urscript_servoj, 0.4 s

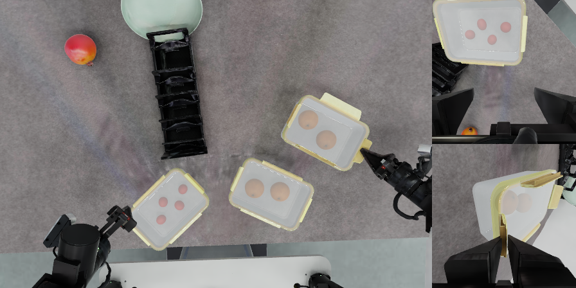R joints -32 104 67 -34 -46 12, 382 -391 91, 58 49 -66, 34 59 74, 8. L joints -18 75 73 -73 -1 -60, 248 223 176, 23 -7 -97, -65 73 -21, 92. Camera 447 -16 856, -4 0 -100, -3 -100 0
servoj([-0.5588, 1.8072, 1.1642, -0.5988, -0.7986, 0.2159]) # right
rq_move(233) # right
servoj([-0.3165, 1.3057, 1.2741, -1.2814, -0.0226, -1.0469]) # left
rq_move(1) # left

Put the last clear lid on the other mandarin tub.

servoj([-0.6870, 1.6221, 0.9488, -0.5247, -0.7721, 0.2902]) # right
rq_move(255) # right
